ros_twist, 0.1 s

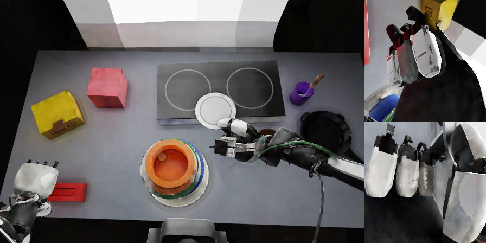R 441 -92 88, 92 36 -17, 15 7 99, 4, tips 44 86 63, 45 56 68, 26 75 5, 39 74 -10, 51 73 -28. L 245 414 65, 0 1 -100, 100 1 0, 76, tips 14 -123 79, 16 -22 82, 18 -73 13, 35 -73 3, 51 -72 -7. Camera 150 -8 870, 36 4 -93, 2 -100 -4

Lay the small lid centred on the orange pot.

right_twist: {linear: {x: 0.005, y: -0.009, z: -0.015}, angular: {x: -0.03, y: 0.02, z: -0.01}}
right_gripper: {position: 0.000}
right_thumb: {thumb_x: 0.000, thumb_y: 0.000, thumb_z: 0.000}
right_index: {index_x: 0.000, index_y: 0.000, index_z: 0.000}
right_middle: {middle_x: 0.000, middle_y: 0.000, middle_z: 0.000}
right_ring: {ring_x: 0.000, ring_y: 0.000, ring_z: 0.000}
right_little: {little_x: 0.000, little_y: 0.000, little_z: 0.000}
left_twist: {linear: {x: 0.000, y: 0.000, z: 0.000}, angular: {x: 0.00, y: 0.00, z: 0.00}}
left_gripper: {position: 0.081}
left_thumb: {thumb_x: 0.000, thumb_y: 0.000, thumb_z: 0.000}
left_index: {index_x: 0.000, index_y: 0.000, index_z: 0.000}
left_middle: {middle_x: 0.000, middle_y: 0.000, middle_z: 0.000}
left_ring: {ring_x: 0.000, ring_y: 0.000, ring_z: 0.000}
left_little: {little_x: 0.000, little_y: 0.000, little_z: 0.000}
